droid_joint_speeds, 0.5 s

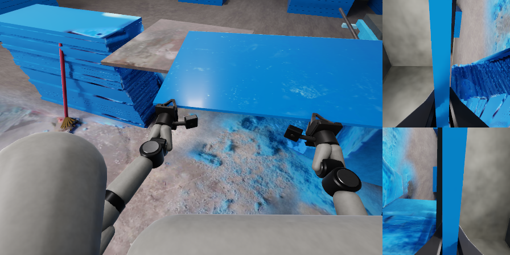R joints 28 23 18 -123 -70 0 -4, 533 -351 4, 99 -16 -2, 2 1 100, 11. L joints 3 29 -23 -106 -68 16 5, 615 140 -4, 99 -16 -1, -1 -1 -100, 11. Torso joints 427. Base. Camera 64 63 449, 68 1 -73, 1 -100 0

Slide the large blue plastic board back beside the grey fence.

[0.04, -0.08, -0.07, -0.06, -0.12, 0.14, -0.02, 1.00, -0.07, -0.09, 0.07, 0.19, 0.00, -0.19, 0.05, 1.00, 0.000, 0.000, 0.001, -0.005]
